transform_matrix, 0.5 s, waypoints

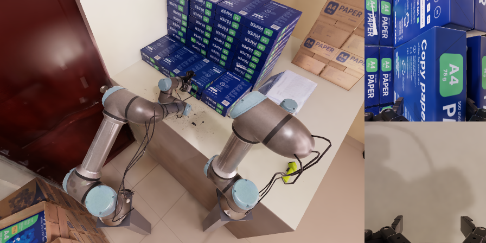R 368 -566 52, 0 0 -100, -96 -28 0, 88. L 809 -147 104, 60 -62 -50, -35 36 -86, 88. Camera -190 -11 1082, 56 -4 -83, -5 -100 1
right matrix: 0.276 -0.961 -0.002 0.368 -0.961 -0.276 -0.003 -0.566 0.002 0.003 -1.000 0.052; gripper: 0.088
left matrix: -0.723 -0.350 0.596 0.809 -0.691 0.363 -0.625 -0.147 0.002 -0.864 -0.504 0.104; gripper: 0.088

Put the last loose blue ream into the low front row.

left matrix: -0.722 -0.351 0.596 0.790 -0.692 0.363 -0.624 -0.128 0.003 -0.863 -0.505 0.108
